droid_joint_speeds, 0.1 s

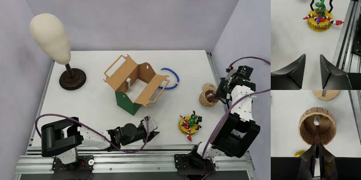R joints -31 85 69 -46 -13 -4, 308 -442 150, 52 -4 -85, -35 -92 -16, 7. L joints -75 94 32 50 -7 -1, 136 -113 109, 37 -90 -21, -93 -38 -1, 30. Camera -154 3 952, 53 -1 -85, -1 -100 1

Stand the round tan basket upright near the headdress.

[-0.06, -0.09, -0.12, -0.08, 0.05, -0.34, 1.00, 0.00, 0.00, 0.00, 0.00, 0.00, 0.00, 0.69]
